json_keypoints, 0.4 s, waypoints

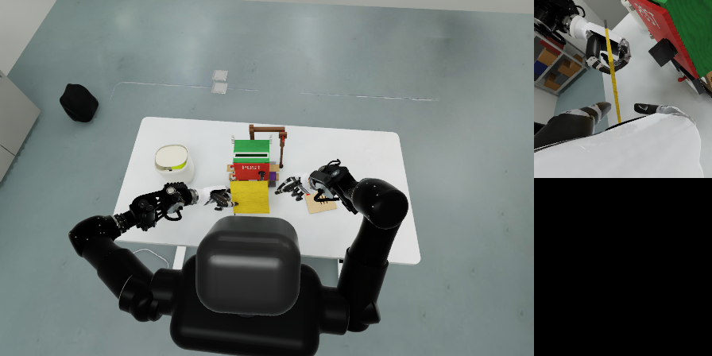R 382 -60 130, -11 89 -43, 75 -22 -63, 24, tips -25 134 201, -32 176 214, -39 127 163, -60 130 156, -82 134 150. L 353 79 81, -20 -96 -18, 79 -5 -61, 4, tips 28 121 188, 30 163 197, 37 127 148, 58 132 141, 79 136 135. Camera -81 -48 1099, 47 2 -88, 4 -100 -1
{"right": {"points": [395.6, -167.1, 182.0, 365.9, -55.0, 143.9, 399.0, -64.6, 115.8], "thumb": [-25.1, 133.9, 201.1], "index": [-32.4, 176.5, 214.3], "middle": [-38.9, 127.3, 162.9], "ring": [-60.4, 130.3, 156.3], "little": [-81.5, 133.8, 150.2]}, "left": {"points": [376.7, 194.7, 102.2, 362.2, 78.4, 73.8, 343.6, 79.6, 88.3], "thumb": [28.5, 121.2, 188.3], "index": [30.2, 163.1, 197.2], "middle": [36.9, 126.8, 148.0], "ring": [58.3, 132.0, 141.4], "little": [79.5, 136.0, 134.9]}}

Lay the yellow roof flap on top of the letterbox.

{"right": {"points": [397.5, -166.6, 187.2, 364.4, -57.9, 143.0, 398.1, -66.6, 117.4], "thumb": [-25.1, 133.8, 201.1], "ring": [-60.3, 130.3, 156.2]}, "left": {"points": [389.8, 186.5, 109.2, 368.9, 72.1, 77.8, 352.8, 73.6, 89.5], "index": [30.2, 163.0, 197.1]}}
